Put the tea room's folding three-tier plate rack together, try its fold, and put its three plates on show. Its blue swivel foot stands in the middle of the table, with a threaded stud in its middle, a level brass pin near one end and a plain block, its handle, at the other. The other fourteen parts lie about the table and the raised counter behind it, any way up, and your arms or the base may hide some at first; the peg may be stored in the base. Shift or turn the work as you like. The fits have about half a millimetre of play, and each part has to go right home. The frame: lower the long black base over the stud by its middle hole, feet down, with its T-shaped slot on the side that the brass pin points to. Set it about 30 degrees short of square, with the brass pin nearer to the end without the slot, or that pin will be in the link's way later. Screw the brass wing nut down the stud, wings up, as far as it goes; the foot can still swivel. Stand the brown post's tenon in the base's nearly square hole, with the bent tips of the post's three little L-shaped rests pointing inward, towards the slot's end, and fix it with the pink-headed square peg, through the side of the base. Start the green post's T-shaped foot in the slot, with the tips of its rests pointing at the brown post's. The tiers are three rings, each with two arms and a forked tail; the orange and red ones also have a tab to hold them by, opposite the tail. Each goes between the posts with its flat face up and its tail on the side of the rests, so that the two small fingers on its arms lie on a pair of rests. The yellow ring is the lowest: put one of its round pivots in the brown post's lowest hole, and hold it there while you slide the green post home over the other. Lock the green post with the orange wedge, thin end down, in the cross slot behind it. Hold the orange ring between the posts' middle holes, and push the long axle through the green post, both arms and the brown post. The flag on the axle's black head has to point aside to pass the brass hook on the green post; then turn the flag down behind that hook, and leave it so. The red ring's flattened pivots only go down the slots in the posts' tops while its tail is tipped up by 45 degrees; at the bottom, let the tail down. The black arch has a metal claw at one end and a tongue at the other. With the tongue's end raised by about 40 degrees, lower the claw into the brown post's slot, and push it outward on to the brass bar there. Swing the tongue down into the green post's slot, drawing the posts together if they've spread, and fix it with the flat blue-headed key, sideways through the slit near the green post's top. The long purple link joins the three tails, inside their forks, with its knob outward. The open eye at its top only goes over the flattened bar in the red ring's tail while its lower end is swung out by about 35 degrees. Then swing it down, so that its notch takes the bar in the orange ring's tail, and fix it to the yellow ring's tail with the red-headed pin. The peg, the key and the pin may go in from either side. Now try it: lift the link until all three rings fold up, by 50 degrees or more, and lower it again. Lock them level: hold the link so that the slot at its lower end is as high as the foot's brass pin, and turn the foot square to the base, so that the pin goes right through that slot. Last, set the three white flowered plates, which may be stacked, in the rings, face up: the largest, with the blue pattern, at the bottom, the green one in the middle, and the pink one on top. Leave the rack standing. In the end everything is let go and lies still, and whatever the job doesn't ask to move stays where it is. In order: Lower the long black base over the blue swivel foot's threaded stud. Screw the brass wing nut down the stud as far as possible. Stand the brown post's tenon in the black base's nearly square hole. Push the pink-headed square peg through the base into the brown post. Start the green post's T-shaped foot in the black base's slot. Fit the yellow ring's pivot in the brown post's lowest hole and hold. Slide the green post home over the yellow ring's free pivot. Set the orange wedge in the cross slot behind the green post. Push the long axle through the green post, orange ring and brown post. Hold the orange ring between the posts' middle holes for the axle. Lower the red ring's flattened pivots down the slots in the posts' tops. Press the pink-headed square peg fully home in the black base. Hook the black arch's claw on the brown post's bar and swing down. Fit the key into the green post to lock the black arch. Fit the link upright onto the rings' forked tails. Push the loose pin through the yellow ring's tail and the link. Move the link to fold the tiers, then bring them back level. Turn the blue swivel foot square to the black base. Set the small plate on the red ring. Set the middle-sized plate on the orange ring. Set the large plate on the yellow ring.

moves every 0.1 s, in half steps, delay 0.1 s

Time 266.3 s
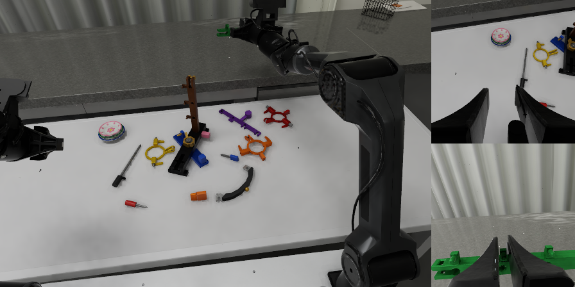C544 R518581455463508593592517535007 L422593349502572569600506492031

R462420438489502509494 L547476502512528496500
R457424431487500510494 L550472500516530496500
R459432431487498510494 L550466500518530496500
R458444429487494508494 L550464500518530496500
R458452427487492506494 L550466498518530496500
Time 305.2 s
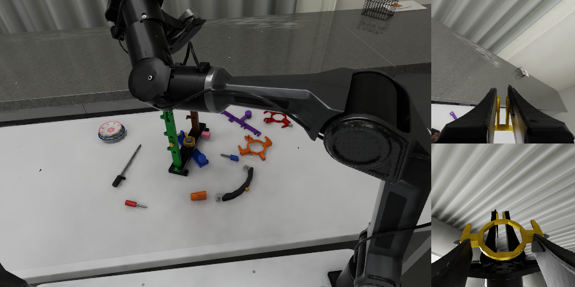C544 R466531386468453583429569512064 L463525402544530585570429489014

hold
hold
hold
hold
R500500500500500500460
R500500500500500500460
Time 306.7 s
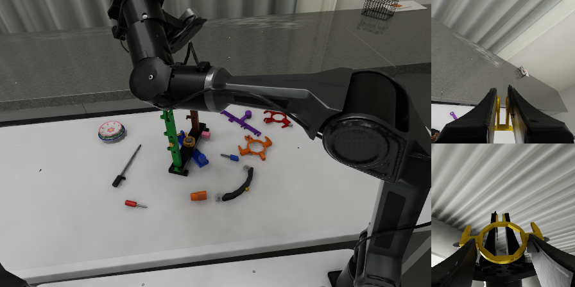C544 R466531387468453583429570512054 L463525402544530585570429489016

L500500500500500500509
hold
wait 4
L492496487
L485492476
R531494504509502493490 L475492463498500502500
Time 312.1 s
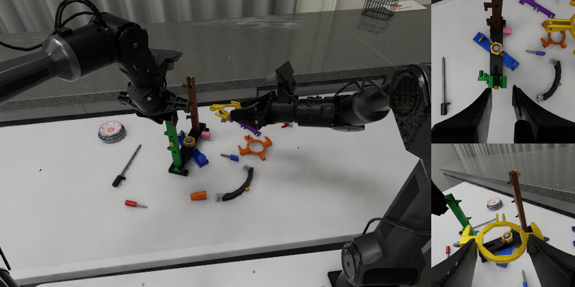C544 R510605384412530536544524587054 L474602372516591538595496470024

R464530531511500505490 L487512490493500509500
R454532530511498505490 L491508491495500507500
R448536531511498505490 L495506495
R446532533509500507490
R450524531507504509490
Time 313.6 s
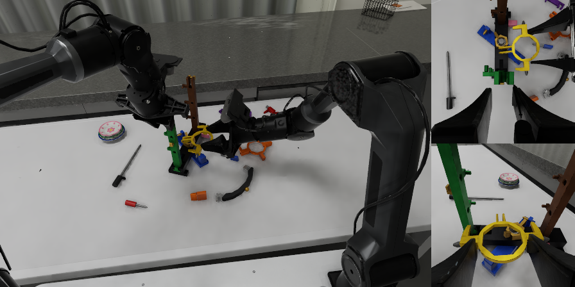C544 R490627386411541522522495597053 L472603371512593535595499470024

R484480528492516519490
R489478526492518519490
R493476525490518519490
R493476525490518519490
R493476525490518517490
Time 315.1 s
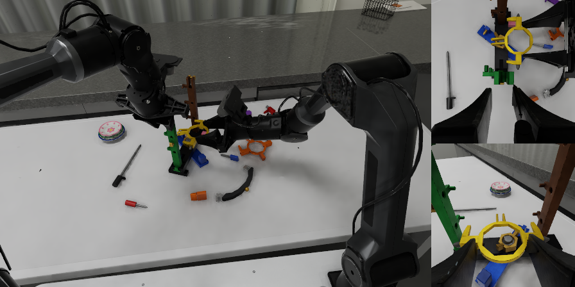C544 R488625389410535528530500596053 L472603371512593535595499470024

R478500505
R472500506
R473500512502502502490
R478500515
R488500514
R488500514
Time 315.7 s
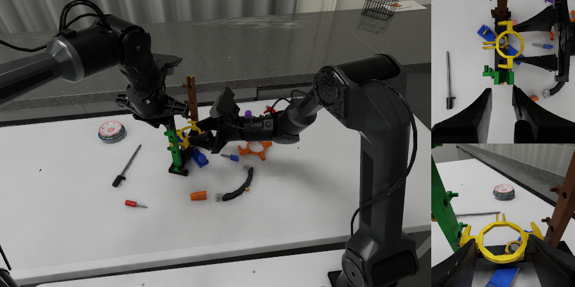C544 R483625389410533527529502596053 L472603371512593535595499470024

R486500514
R484500514
R484498514
R487498512
R491496509
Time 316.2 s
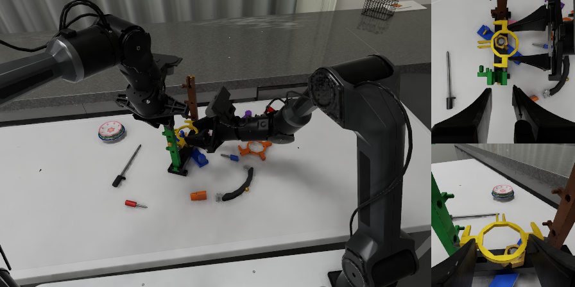C544 R480625390410533527530502595053 L472603371512593535595499470024

R497496508
R499496508
R499496508
R499496508
R499498506
R499498504
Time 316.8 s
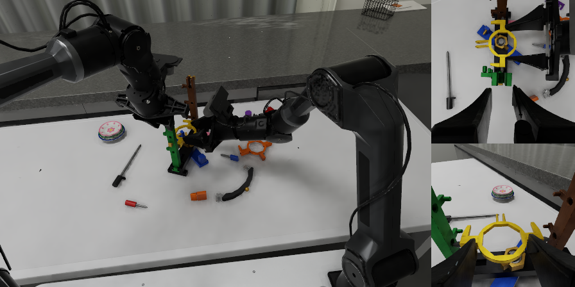C544 R480625391410534528530501595053 L472603371512593535595499470024

hold
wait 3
R500500502
R502498504
R502498504
hold
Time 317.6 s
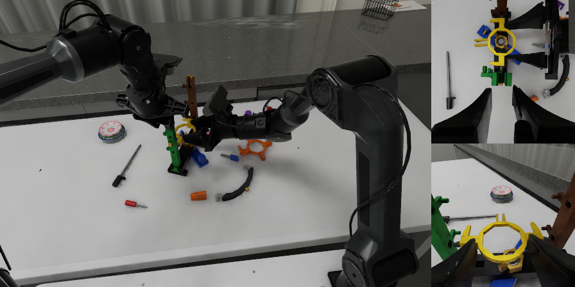C544 R480625392410534528530500595053 L472603371512593535595499470024

hold
R502502502
hold
R502502504
R502502504
R505502505
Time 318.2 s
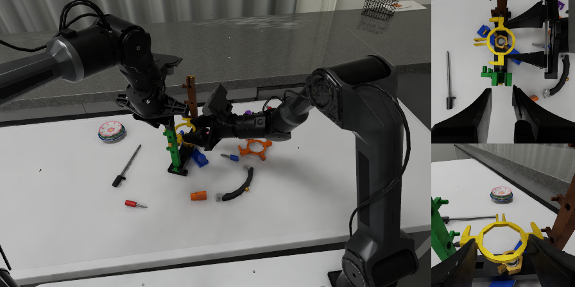C544 R479625392410534528529499596053 L472603371512593535595499470024

R505502507
R505502507
R507502511
R508500513
R507500511
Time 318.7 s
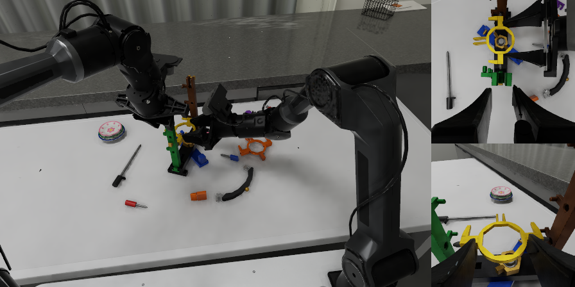C544 R480625393410534528529499596053 L472603371512593535595499470024

R507500507
R504500503
R504500503
R504500503
hold
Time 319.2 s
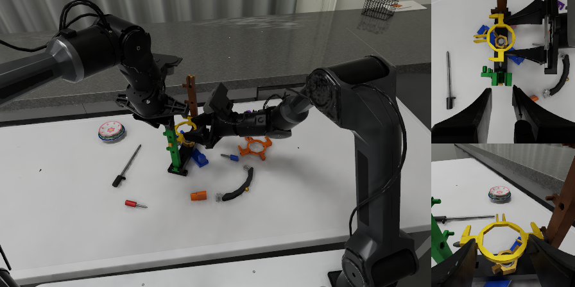C544 R480625394410534528529500596053 L472603371512593535595499470024

hold
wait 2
R500500502
R503500506
R503500506
R502500504
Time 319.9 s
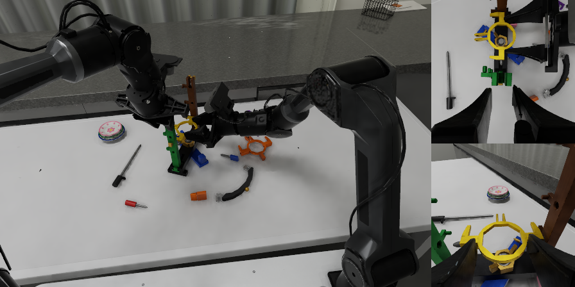C544 R481625395410534528530500595053 L472603371512593535595499470024

hold
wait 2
L501512506500500500508
L501524510500502500508
L502530512
L502526516
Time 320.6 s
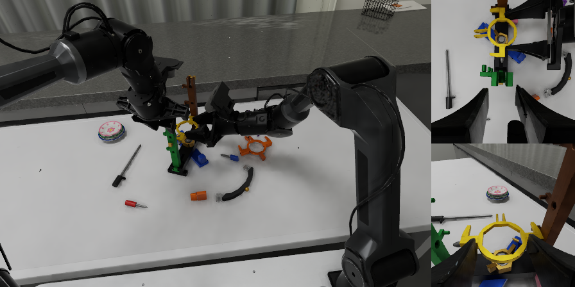C544 R481625395410534528530500596053 L472607371511594533595500470032

L504518516
L504514516
L502514514
L502514514
L502514514503502496500
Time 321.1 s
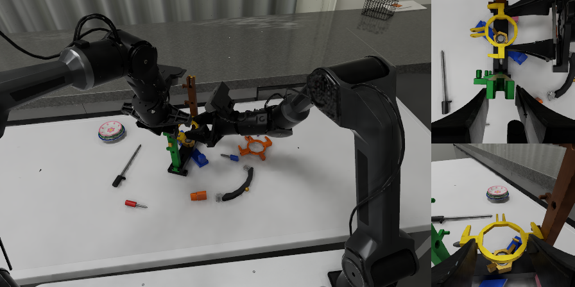C544 R481625395410534528530500596053 L472610372511594533595500469032

L502508514
L502504512
L503500508
L503498506
L503496506
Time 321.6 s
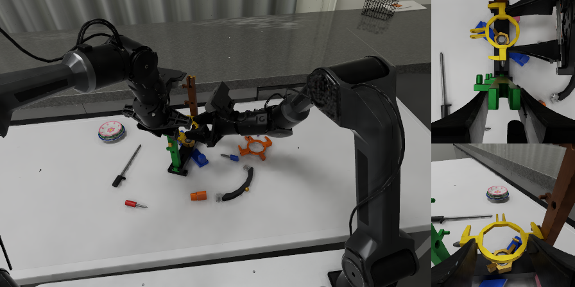C544 R481625395410534528530500596053 L472612373511593534595500468032

L503496506
L503496506
L502496504
hold
hold
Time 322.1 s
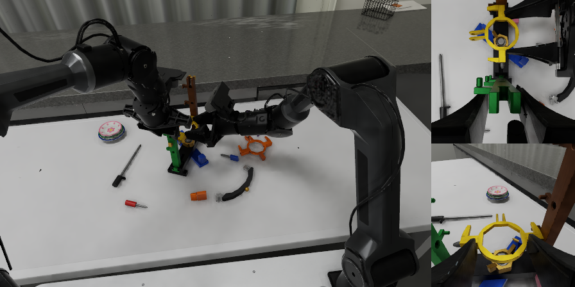C544 R481625395410534528530500596053 L472612373512593534595499468032

L500498502500500500468
L500498502500500500468
L500498500500500500483
L500498500500500500482
L500498500500500500482
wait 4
L503498508
L504498514
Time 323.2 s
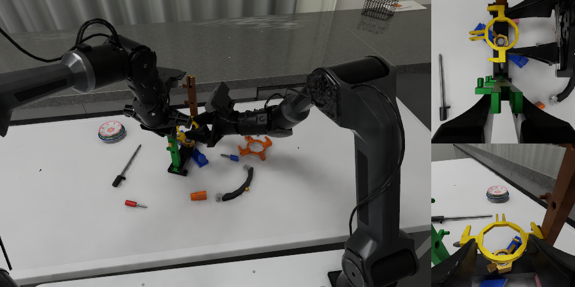C544 R481625395410534528530500596053 L472612374513593534595499468018

L504498516
L504498512
L501498508
L501498506
L501498504
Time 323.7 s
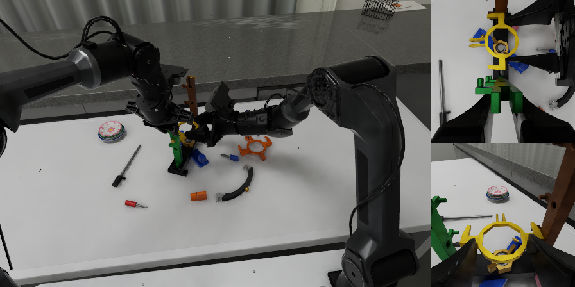C544 R481625395410534528530500596053 L473612377513593535595499468018

hold
L500498502
L500498502
L501498504
L501498504
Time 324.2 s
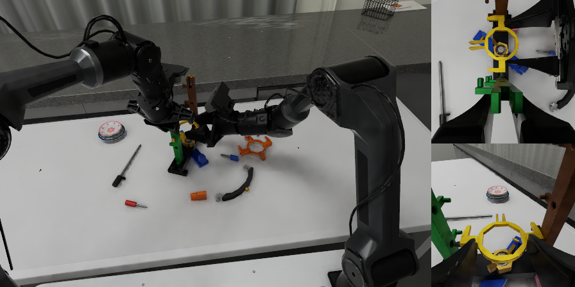C544 R481625395410534528530500596053 L474612377513593534595499468018

L501498504
L500498502
L501498504
L501498508
L501498506
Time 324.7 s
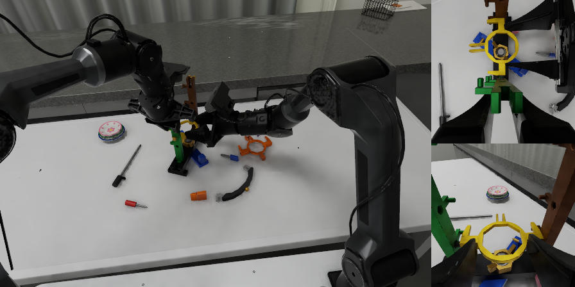C544 R481625395410534528530500596053 L474612379513593534595499468018

hold
hold
hold
L501498506
L503498510
L503498510
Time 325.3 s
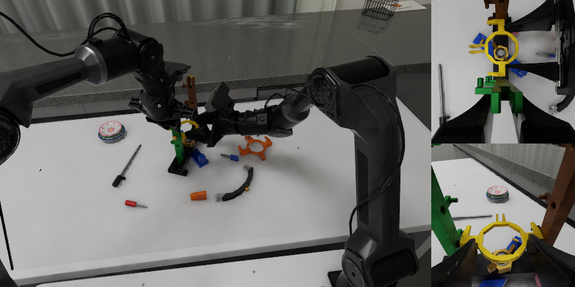C544 R481625395410534528530500595053 L474612379512593534595499468018

L503498508
L503498508
L501498506
L501498506
L503498506
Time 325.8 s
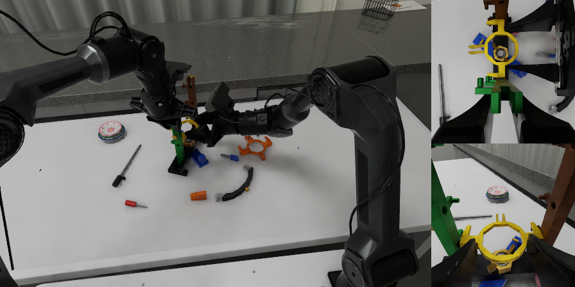C544 R481625395410534528530500595053 L474612380512594533595499468018

L501498506
L501498506
L501500506
L501498506
L501498506
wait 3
R500500498500498500514 L502500498500500500514
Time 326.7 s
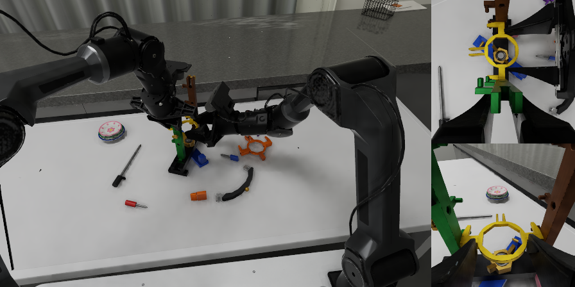C544 R481625395410534528530500595053 L475612380513593534595499468018

R500500500500498500512 L500500498500500500512
R500500500500500500510 L500500498500500500509
L499502494
L499502492
L499502492
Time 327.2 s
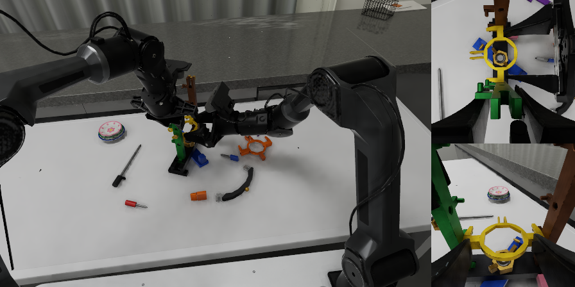C544 R481625395410534527529500596065 L475612381513593535595498468029

L497502494
L497502494
R514496498 L497502494
R528492496 L498502496
R543484490502502498500 L496502497
R550474481503504496500
R528470480513510488500 L497486492
R504472485520516479500 L498470486
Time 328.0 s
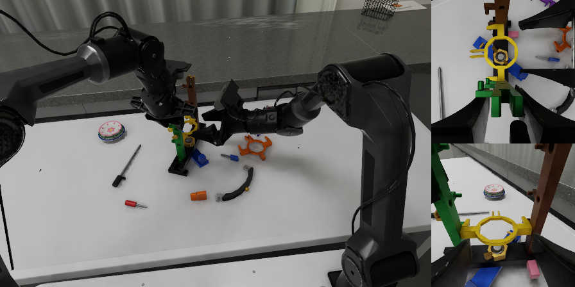C544 R487623394411535530532498595065 L475612381513593534595498469029

R493482491524522471500 L483450478502500502500
R489488489524526469500 L472432473506498501500
R494494483516524470500 L452442472510496503500
R501500478510520470500 L434460472513492504500
R505502475506518471500 L422480472513490506500
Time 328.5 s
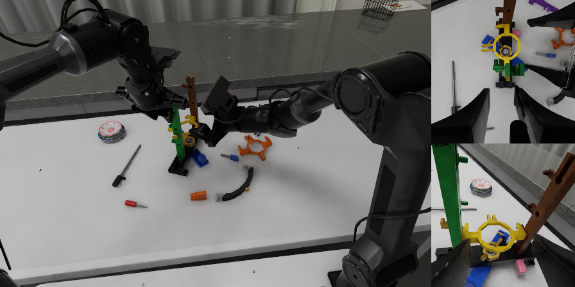C544 R486618392425545549543476587065 L468601374511592538596501471029

R506504481505512479500 L446492487509494505500
R509510473501510478500 L448496491510494503500
R511514460501508476500 L440500488512494502500
R514516452498508470500 L427500481514492502500
R509514462499506476500 L444500489512494502500
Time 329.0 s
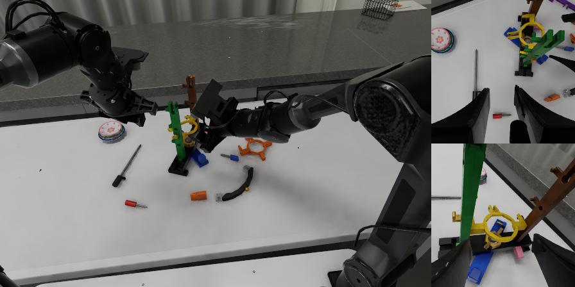C544 R487618387436553556546469583065 L455598369507590544597504477029

R513518460497504474500 L446500489512496500500
R516524454494502472500 L442500485514496500500
R519528443492502469500 L431500481514494500500
R516526456492500473500 L452502490512496500500
R516528456492498473500 L454502488512496498500
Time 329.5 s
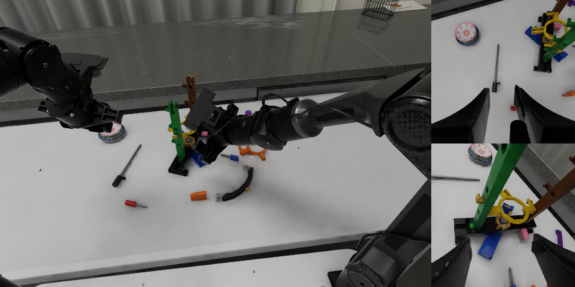C544 R490620378448564556544464582065 L439595362503585553599506485029

R516530454490496471500 L449502482514496498500
R517534445488494467500 L438502476516494496500
R517530458490494473500 L458504487512496498500
R515528460488492471500 L460504485514494498500
R513528458488490471500 L455504480518492498500
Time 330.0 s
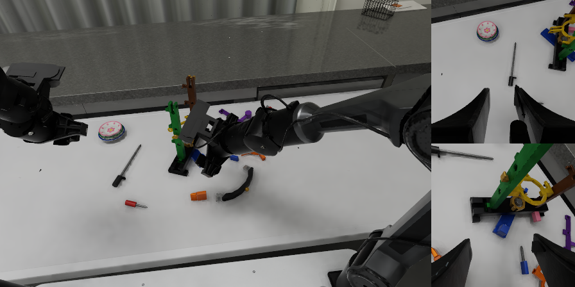C544 R492623370456574551540465585065 L428594354501580560599506490029

R512528452486488468500 L444502471522490497500
R510520464491490475500 L462502485518494500500
R507520461488486469500 L485504506510498501500
R506522453481484464500 L501506522
R500522452476478459500 L504508528
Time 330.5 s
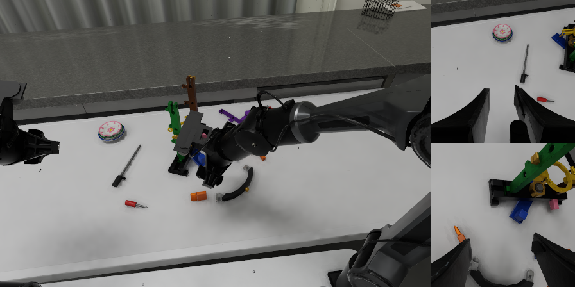C544 R492625363465584541532469590065 L419593346498574568600506497029

R496528456474476455500 L504508528
R492534469472474453500 L504506528
R487534479472474453500 L504506528
R488536483470472454500 L503504524
R489536481470472455500 L502506516
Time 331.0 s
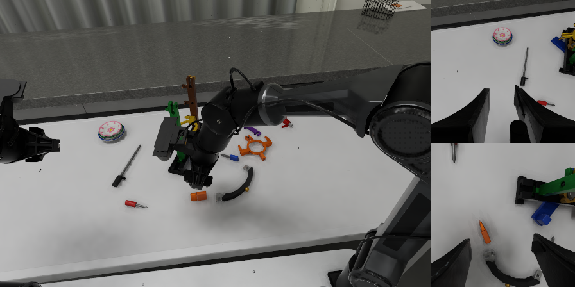C544 R485627358481596520512482598065 L419593348498572569600505497029

R503532479477476465500 L501504510
R511532478482480470500 L502502504
R518532480484484474500 L502500502
R518532482485484476500
R520532479485486476500
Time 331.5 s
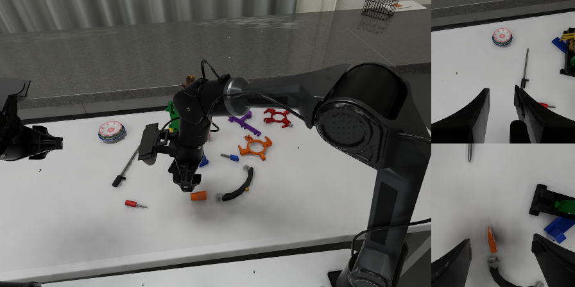C544 R481630357489599509502491600065 L419593349498572569600506497029

R520530479487486477500
R521528479487486477500
R523526479487486477500
R526520481489488479500
R528516480491492481500
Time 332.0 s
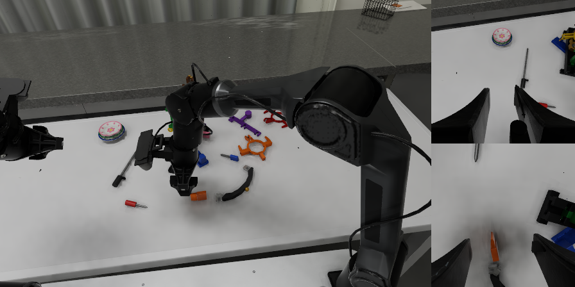C544 R479634356492600504496496600065 L420594349498572569600506497029

R530512482492492483500
R530512482494494483500
R530512482494494483500
R532512482494494483500
R528510484494494485500
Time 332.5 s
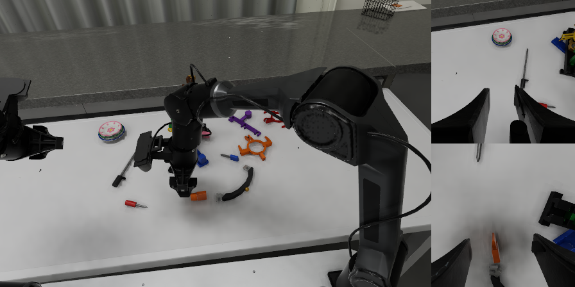C544 R480634355493600502495498600065 L420593349498572569600506497029

R523508489496496486500
R515506494497496490500
R510504497
hold
hold
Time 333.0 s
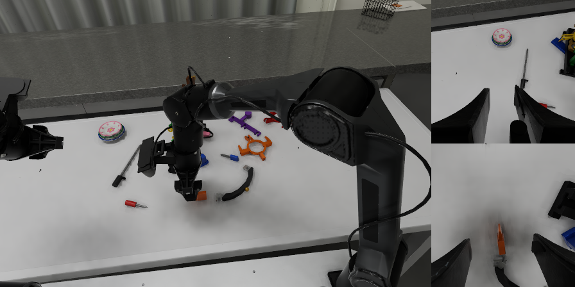C544 R483635354499600500493500600065 L420593349498572569600506497029

hold
R502498498502490500460
R503498496502478500460
R503498496502480500468
R503498496500488500487
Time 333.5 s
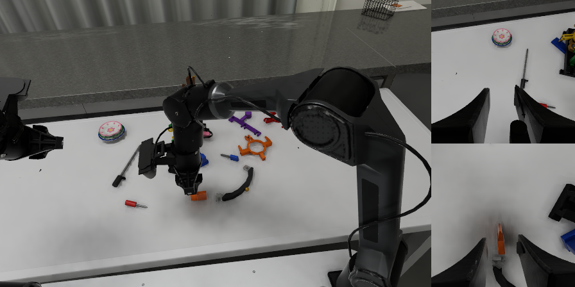C544 R483636354499600500487500599026 L420593349498572569600506497029

R502498498
R504498498
R504498498
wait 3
R500514500
R498526500502502502500
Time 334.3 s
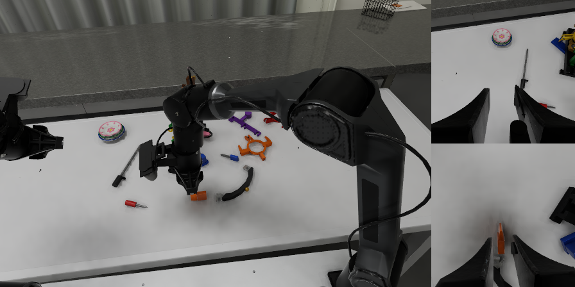C544 R483636354500600500483500599018 L420593349498572569600506497029

R496532502
R493532505
R493530505
R492530503500504500500
R494530503
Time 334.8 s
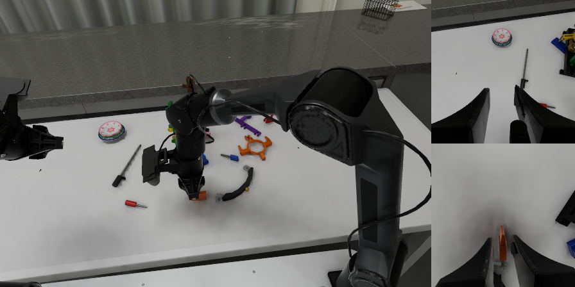C544 R483640353499600500483499599018 L420593349498572569600506497029

R494528501
R494528501
R494526501
R496520502
R496514502
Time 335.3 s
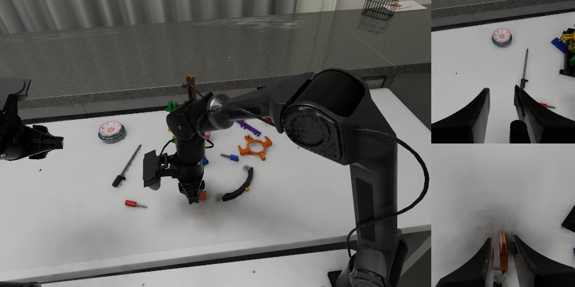C544 R483643353500600500484500599018 L420593349498572569600506497029

R496510502
R496510502
R496510502
R496508501
R498506500
hold
